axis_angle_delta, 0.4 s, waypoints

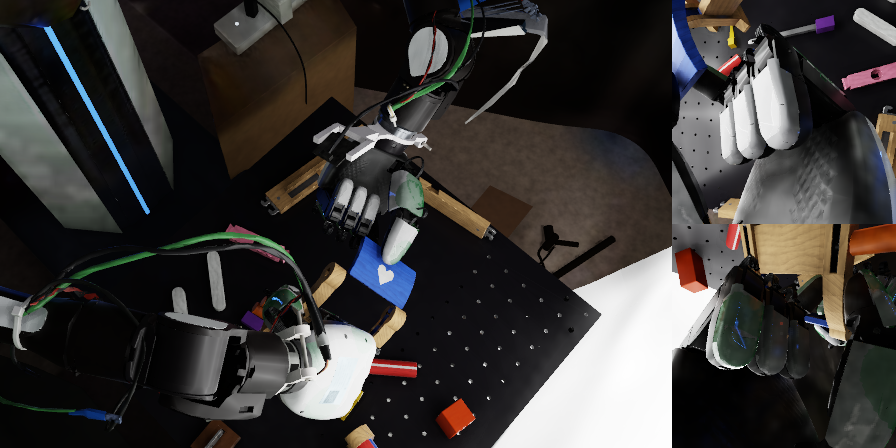R 464 -54 166, -54 71 -44, -80 -28 54, 14, tips 39 91 68, 39 52 72, 24 75 5, 40 72 -8, 55 70 -20. L 491 47 165, 86 -49 -14, -38 -45 -81, 5, tips 18 -88 78, 18 -55 78, 14 -73 18, 31 -73 7, 48 -74 -3. Camera 647 -201 913, -28 30 -91, 73 68 0

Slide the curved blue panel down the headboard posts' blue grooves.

right position: 0.0 0.0 0.0; gripper: 0.0; thumb: 0.0 0.0 0.0
left position: -0.3 -1.0 0.6; rotation: 0.97 0.17 -0.17 5.2; gripper: 0.0; thumb: 0.0 0.0 0.0; index: 0.0 0.0 0.0
